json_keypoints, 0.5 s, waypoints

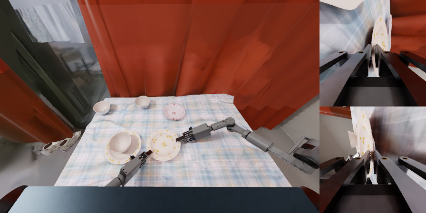R 397 -116 48, -14 89 -44, 5 -44 -90, 6. L 314 68 46, 72 -54 -43, 29 -33 90, 6. Base. Camera 59 2 696, 71 1 -71, 0 -100 -1
{"right": {"points": [414.0, -222.6, 100.1, 396.4, -110.4, 59.3, 397.7, -121.8, 35.8]}, "left": {"points": [227.7, 132.7, 98.5, 318.1, 63.5, 58.3, 310.4, 72.3, 34.6]}, "base": [0.0, 0.0, 0.000]}

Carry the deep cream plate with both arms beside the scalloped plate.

{"right": {"points": [412.3, -223.0, 90.1, 394.7, -112.3, 46.3, 395.8, -121.0, 28.3]}, "left": {"points": [225.0, 131.6, 86.1, 314.9, 63.8, 43.5, 309.1, 70.4, 25.5]}, "base": [0.0, 0.0, -0.001]}
